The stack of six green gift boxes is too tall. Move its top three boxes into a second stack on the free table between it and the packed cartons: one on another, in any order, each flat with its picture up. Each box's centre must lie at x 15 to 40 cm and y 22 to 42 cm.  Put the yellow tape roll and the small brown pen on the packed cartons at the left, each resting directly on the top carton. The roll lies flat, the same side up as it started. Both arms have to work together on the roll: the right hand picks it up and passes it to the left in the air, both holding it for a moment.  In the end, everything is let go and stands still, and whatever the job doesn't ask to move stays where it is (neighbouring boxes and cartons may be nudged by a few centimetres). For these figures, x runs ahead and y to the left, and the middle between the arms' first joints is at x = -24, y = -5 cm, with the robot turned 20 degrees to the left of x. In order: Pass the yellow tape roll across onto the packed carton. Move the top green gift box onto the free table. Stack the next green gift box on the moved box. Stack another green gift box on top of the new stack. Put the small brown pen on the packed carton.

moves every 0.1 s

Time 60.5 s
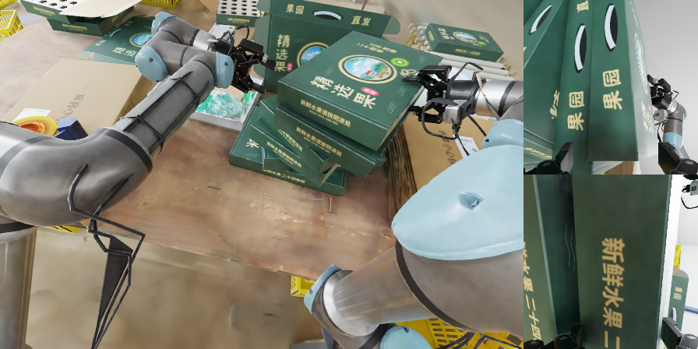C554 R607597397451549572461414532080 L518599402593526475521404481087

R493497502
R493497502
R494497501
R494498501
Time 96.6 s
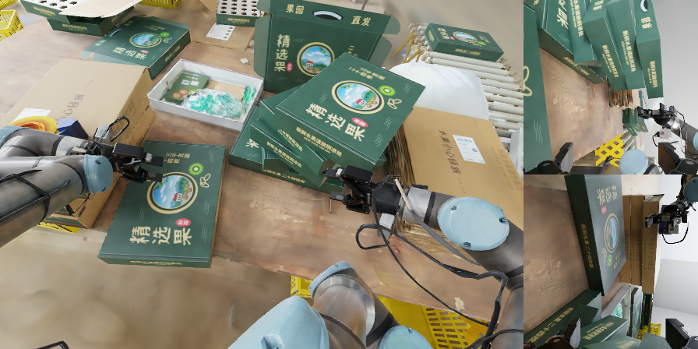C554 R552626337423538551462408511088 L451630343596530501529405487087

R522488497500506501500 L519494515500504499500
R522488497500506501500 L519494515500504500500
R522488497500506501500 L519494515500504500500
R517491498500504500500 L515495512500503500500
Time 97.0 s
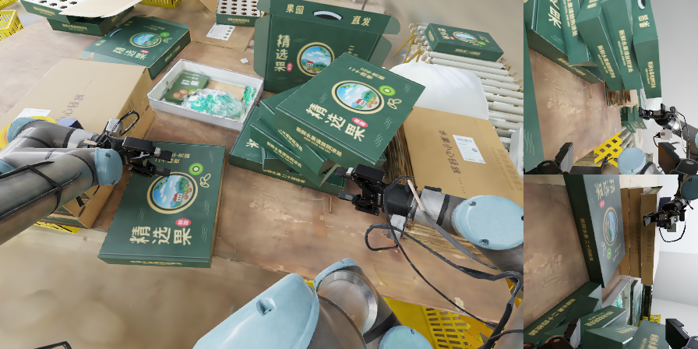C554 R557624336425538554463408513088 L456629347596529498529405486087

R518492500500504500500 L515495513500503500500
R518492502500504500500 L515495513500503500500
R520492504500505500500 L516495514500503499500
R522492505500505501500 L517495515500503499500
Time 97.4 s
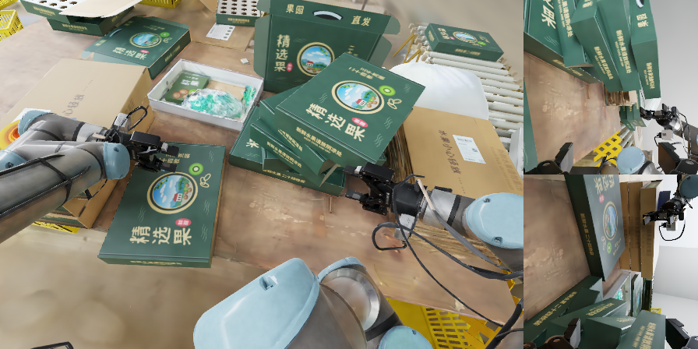C554 R561622337427538557463408514088 L460628350596529495528405485087

R523491505501506501500 L518495516500504499500
R523491505501506501500 L519494516500504499500
R523491505501506501500 L519494516500504500500
R523491505500506501500 L519494516500504500500
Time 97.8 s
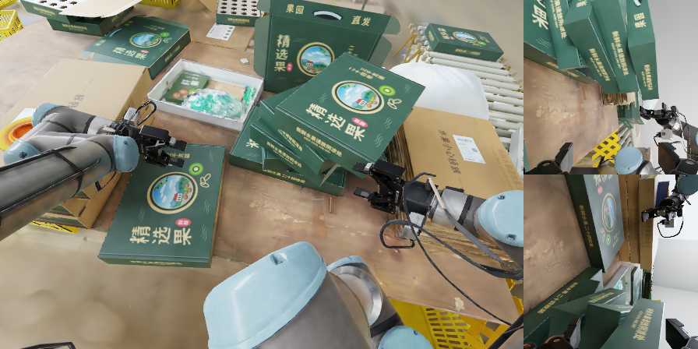C554 R566619338430537560464408515088 L464627353596528492527405484087

R518493504500505500500 L515495512
R518495507500504500500 L514496513
R517496510500504500500 L515496513500502500500
R519496512500504501500 L516496514500502499500
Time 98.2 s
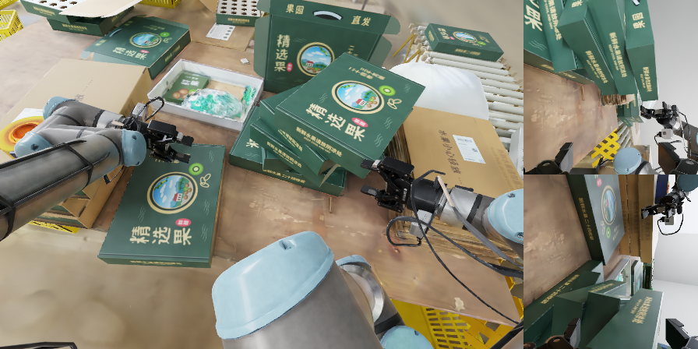C554 R571618339432538563464408516088 L468626356595528490527405484087

R519496514500504501500 L517495516500503499500
R520496515500504501500 L518495516500503499500
R519496516501504501500 L518495516500503499500
R520497516501504501500 L518495516500503500500
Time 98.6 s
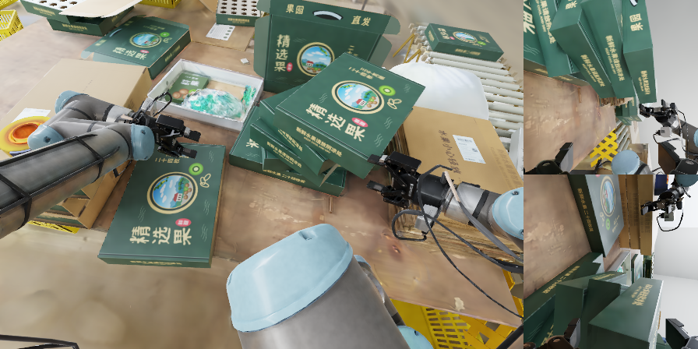C554 R575617342434537565465408517088 L471625360595528488526405484087

R520497516501504500500 L518495517500503500500
R515497512 L514495513
R514498513 L514496513
R514498514500502500500 L515496513500502500500
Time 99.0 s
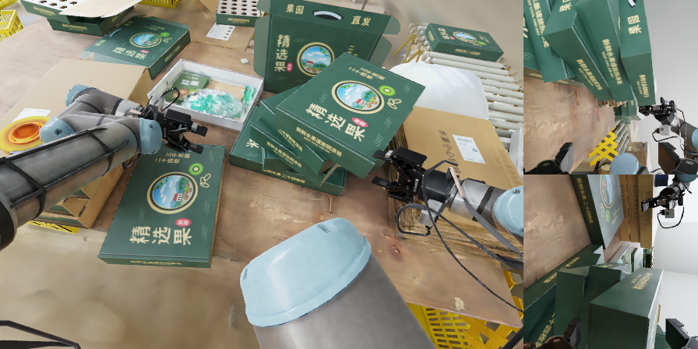C554 R580616346436537567466408518088 L476624363595528486525405483087

R515499516500503501500 L516496515
R516499518500503501500 L517495516500503499500
R516499519500503501500 L518495517
R516499519500503501500 L518495517
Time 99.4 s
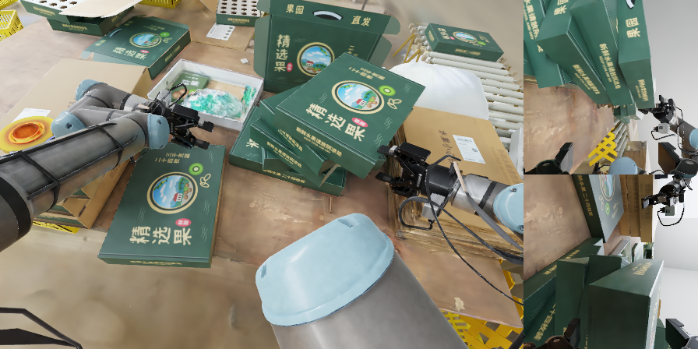C554 R583616350437537568466408519088 L480623367595527484524405483087

R516499519 L518495517500503500500
R517499519500503501500 L518495517
R513499515 L514496513
R513500515 L514496513500502500500
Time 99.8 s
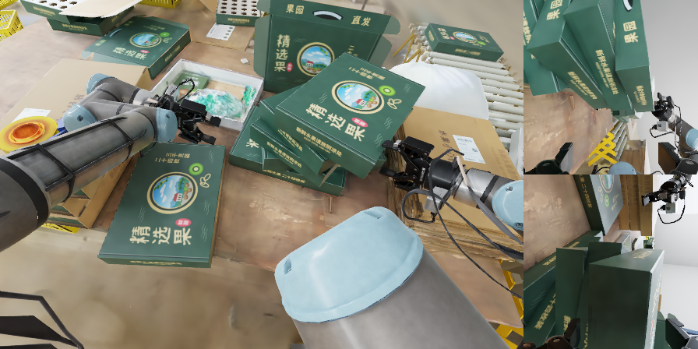C554 R587616354438537570467408520088 L484622371595527482524405482087

R513500515500502500500 L514497513
R514500517500503500500 L516496515500502499500
R516499518 L517496516500502499500
R516499519500503500500 L518495517500503499500
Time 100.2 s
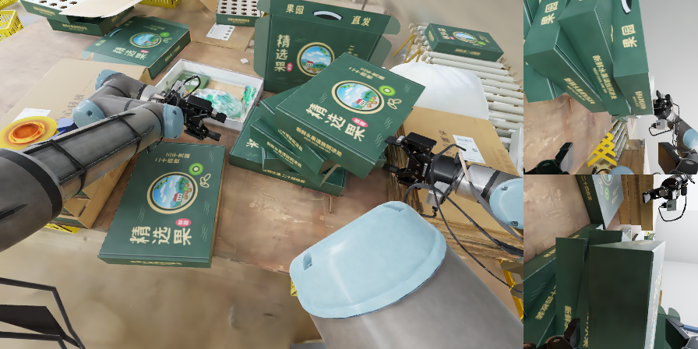C554 R590616358440537571467408520088 L487621374594527481523404482087

R517499519 L518495517
R517499519501503501500 L518495517
R517499519501503501500 L518495517500503500500
R513500515 L514496513
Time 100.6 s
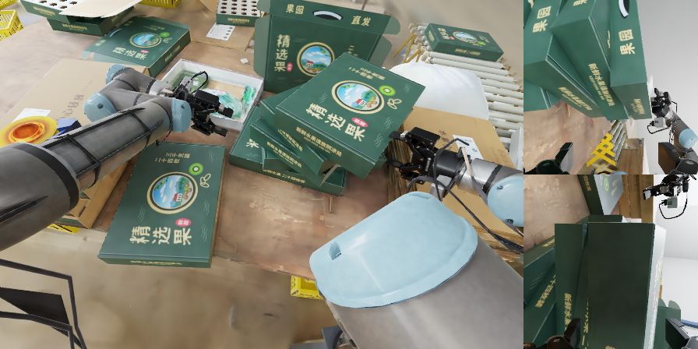C554 R594616362441537572468408521088 L491621378594526479523404482087

R513500515 L514497513
R513500515500502500500 L514497513
R514499517500503500500 L515497515500502500500
R515499518 L517496516
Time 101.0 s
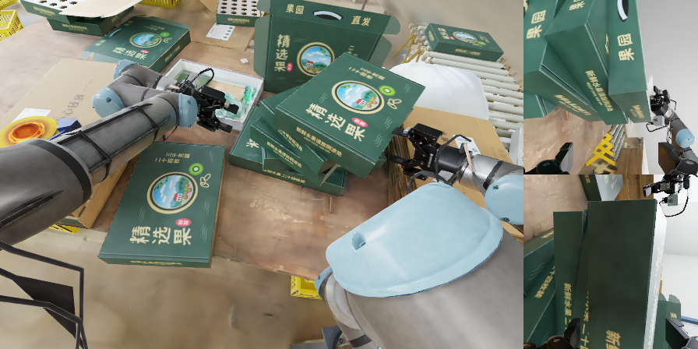C554 R598616366443536574468408521088 L495620381594526478522404481087

R516499519500503501500 L517495517500503500500
R516499519 L518495517
R516499519500503501500 L518495517
R516500519 L518496516500502499500
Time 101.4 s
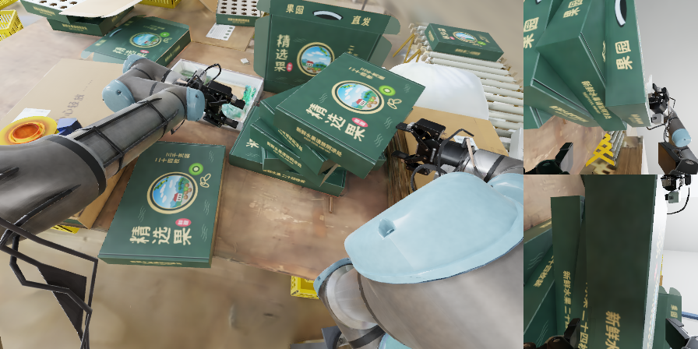C554 R602615370444536575469407522088 L499619385593526476522404481087

R513500515 L514497513
R512500514500502500500 L513497512500502499500
R511500513 L512497512
R511500513500502500500 L512496512
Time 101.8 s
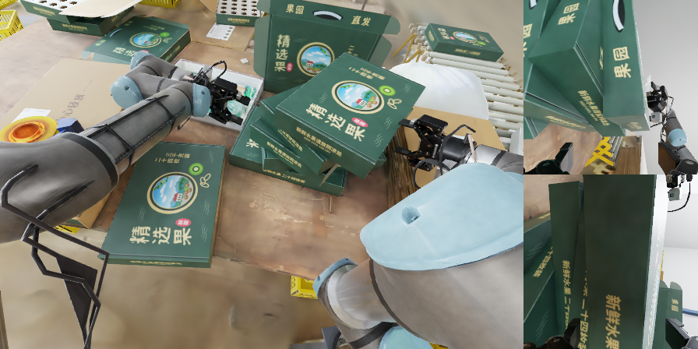C554 R605615374446536576469408522088 L502618388593526474521404481087

R511500513 L512496511500502500500
R510500512500502501500 L512496511
R510500511 L511497510
R509500510 L510497509
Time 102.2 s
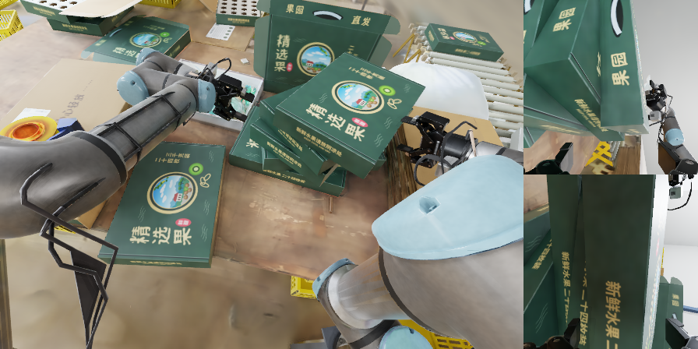C554 R607615377447536576470408523088 L505617391593525473521404481087

R508500509501502501500 L509498508500502500500
R507500508 L508498507
R506500508 L507498507
R505500507 L506498506
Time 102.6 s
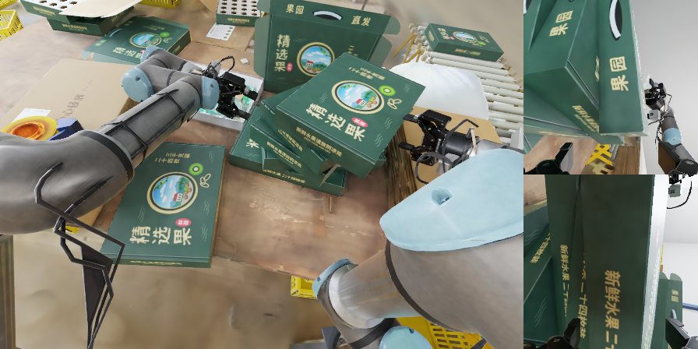C554 R609615379448536577470407523088 L507617393593525472520404481087

R505501506 L505498505
R505500505 L505499505
R504500505 L505499504
R504500504500501500500 L504499504
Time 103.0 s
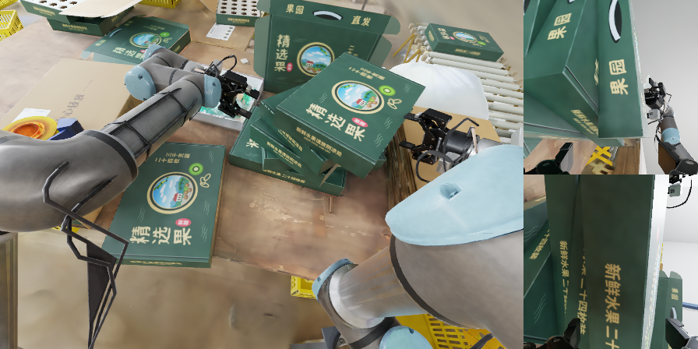C554 R610615380448536578470407523088 L508617394592525472520404481087

R503500504 L504499504
R503501504 L504498504
R503501504 L503498504
R503501503 L503498503
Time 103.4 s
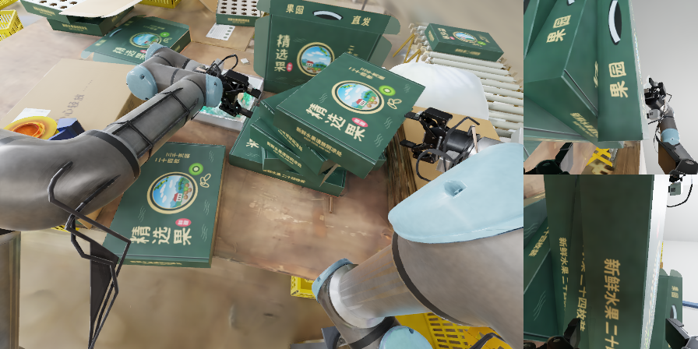C554 R611615381449536578470407523088 L509617394592525472520404481087

R503501503 L503499503500501500500
R503501503 L503499503
R503501503 L503499503
R503501503 L503499503
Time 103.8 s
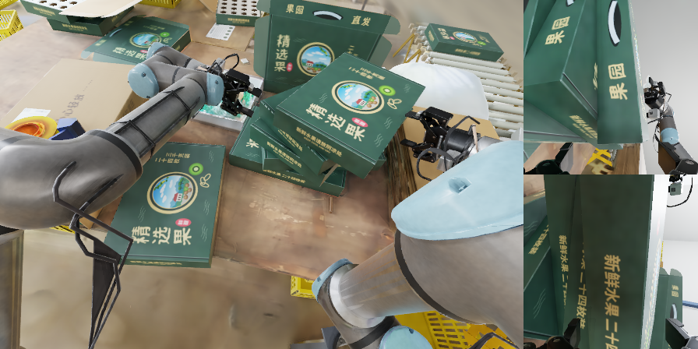C554 R612615382449536578470407523088 L510616395592525471520404481087

R503501503 L503499503
R502501503500501500500 L503499503
R502501503 L503499502
R501501502 L502499502
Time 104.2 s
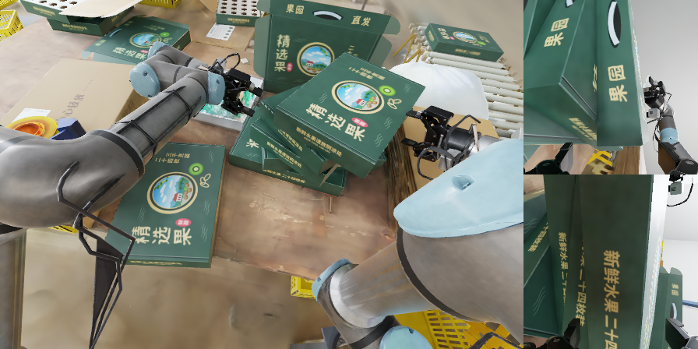C554 R612614383449536578470407523088 L511616396592525471520404480087

L501499501
R500502500
R500502500
R499502500
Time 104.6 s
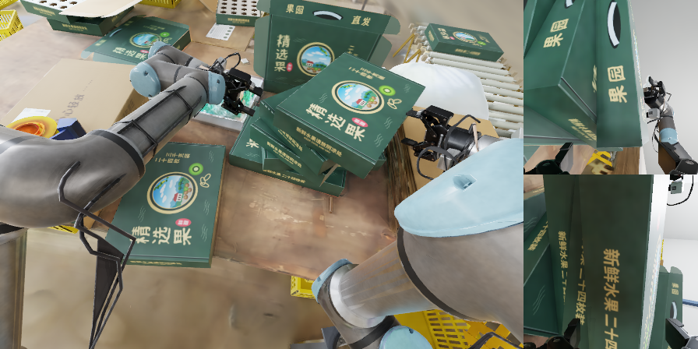C554 R613614383449536579470407523088 L511616396592525471520404480087

hold
hold
hold
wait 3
R498502504 L500500501500501500500
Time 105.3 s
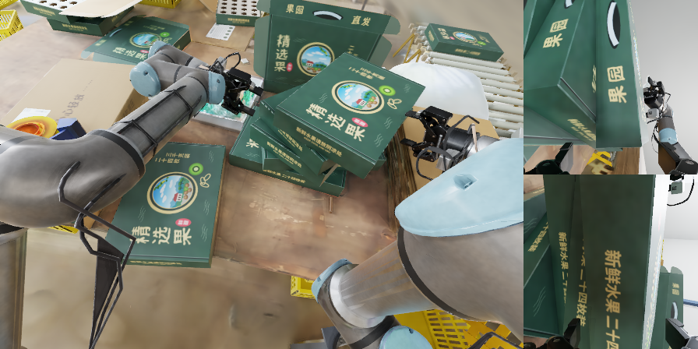C554 R612615383449536578471407523088 L511616396592525471520404480087

R494504509499499500500
R494505510
R492506513 L500500501500502500500
R491507515 L499500501
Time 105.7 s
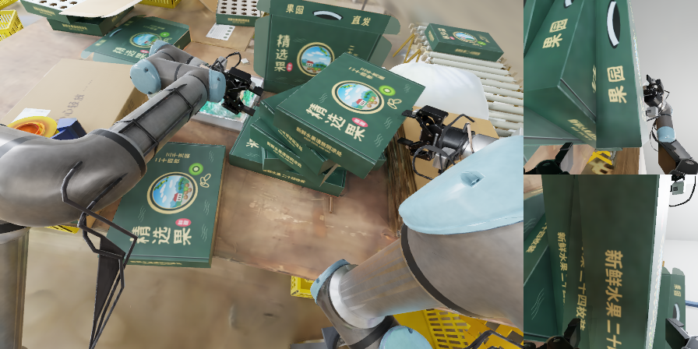C554 R611616385449536578471407524088 L511616396592525470520404480087

R490507517500499501500
R489508518 L499500501
R491507514
R491506513 L499499502499502501500
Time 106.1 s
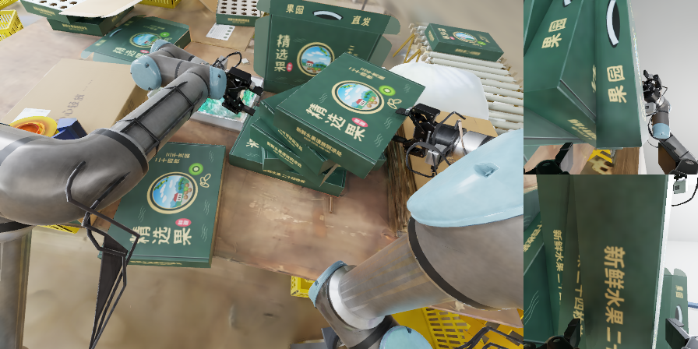C554 R609618389448536578471407524088 L511616396591525469520404480087

R492505512500499500500 L498499504499503501500
R493504511 L498499505498505502500
R494503509 L498499505498506502500
R496501507500499500493 L498499504499504502500
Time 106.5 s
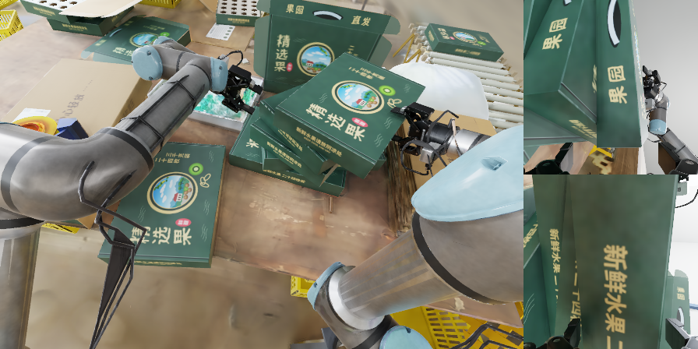C554 R607619392447536577471407523088 L510616398590526465520404480087

R498499504500500500493 L499499502499503501500
R499497503500500500460
R500496502500500500460
R499491502498500498460
